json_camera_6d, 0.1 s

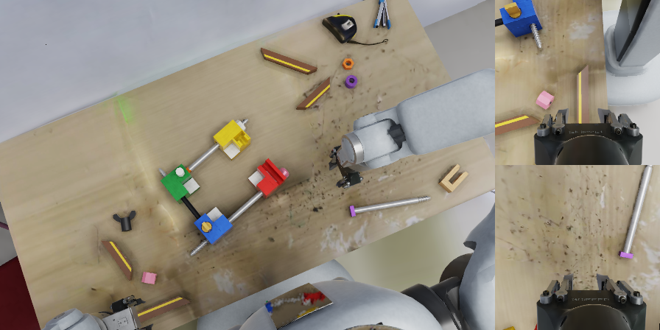R 210 27 1190, -8 26 96, 35 91 -22, 38. L -226 334 1120, 24 12 96, 37 91 -20, 49. Camera 1239, 0 -22 -98
{"right": {"position": [0.210, 0.027, 1.190], "rotation": [0.935, -0.317, 0.160, 0.346, 0.912, -0.219], "gripper": 0.038}, "left": {"position": [-0.226, 0.334, 1.120], "rotation": [0.896, -0.408, -0.174, 0.372, 0.905, -0.204], "gripper": 0.049}}

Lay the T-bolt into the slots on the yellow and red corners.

{"right": {"position": [0.237, 0.043, 1.186], "rotation": [0.951, -0.278, 0.134, 0.302, 0.927, -0.222], "gripper": 0.039}, "left": {"position": [-0.225, 0.334, 1.120], "rotation": [0.896, -0.408, -0.173, 0.373, 0.905, -0.204], "gripper": 0.050}}
